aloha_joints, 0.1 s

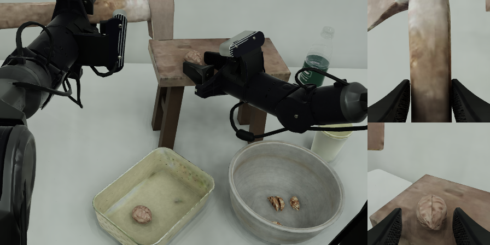R joints 37 115 -69 -1 -28 1, 456 39 216, 78 59 -22, 61 -79 0, 48. L joints -4 80 -48 31 -25 59, 437 233 319, 95 -28 -14, -15 -3 -99, 38. Camera -234 214 718, 72 -17 -68, -12 -98 13
[-0.073, 1.404, -0.833, 0.547, -0.433, 1.036, 0.38, 0.638, 2.011, -1.199, -0.026, -0.489, 0.022, 0.48]

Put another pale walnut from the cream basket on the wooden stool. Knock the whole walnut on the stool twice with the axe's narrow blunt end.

[-0.077, 1.401, -0.835, 0.532, -0.446, 1.051, 0.00, 0.639, 2.018, -1.197, -0.020, -0.493, 0.018, 0.48]
